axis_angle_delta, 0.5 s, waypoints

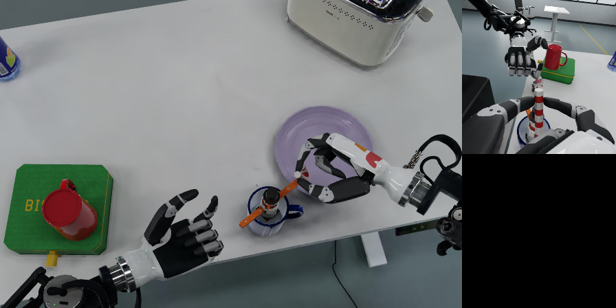R 376 -134 232, -7 97 -22, 99 9 9, 9, tips -8 116 202, -9 149 204, -16 119 145, -37 124 145, -55 128 144. L 368 13 217, 51 -58 63, 4 -72 -70, 38, tips -16 115 185, -12 181 186, 1 134 131, 21 141 129, 39 150 128. Camera 148 9 948, 37 -7 -93, -18 -98 0

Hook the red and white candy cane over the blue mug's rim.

right position: 1.2 5.3 3.8; rotation: 0.99 -0.10 0.04 21.6; gripper: 0.0; thumb: 0.0 0.0 0.0; index: 0.0 0.0 0.0; middle: 0.0 0.0 0.0
left position: 0.9 -1.1 -0.7; rotation: -0.60 0.80 0.11 20.2; gripper: 3.3; thumb: 0.0 0.1 0.0; index: 0.0 -0.1 0.0
